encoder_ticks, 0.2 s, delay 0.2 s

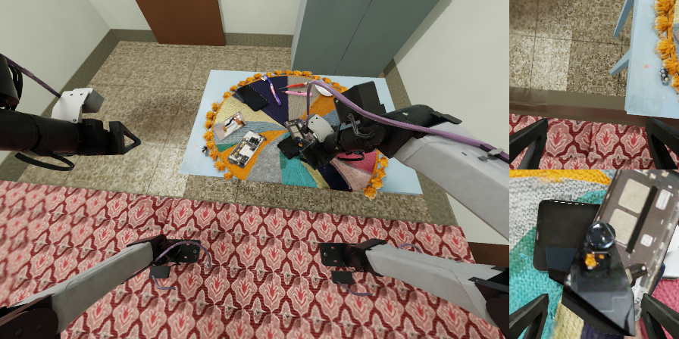R joints 20 87 71 -52 -9 -21, 322 -166 39, 31 28 -91, 67 -74 1, 81. L joints 14 75 90 -80 6 10, 272 356 163, 44 -1 -90, 3 -100 2, 86. Camera 88 7 459, 36 3 -93, 2 -100 -2
2274,3036,2861,1462,1948,1811,81,2202,2898,3073,1140,2121,2163,86

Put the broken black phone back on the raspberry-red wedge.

2274,3043,2868,1469,1948,1815,81,2202,2898,3073,1140,2121,2163,86
